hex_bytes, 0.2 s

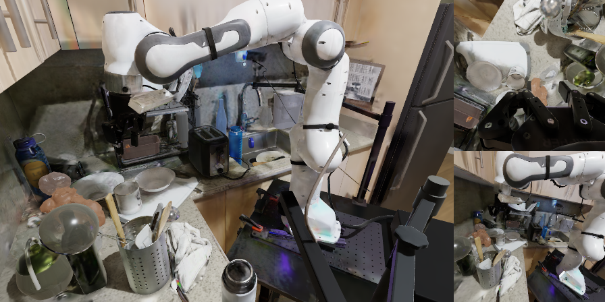R -289 305 616, -14 99 3, -38 -3 -93, 54. Camera 818, 0 46 89, 100 0 0

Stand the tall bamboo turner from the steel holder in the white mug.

95AA537EE79E6A5650618
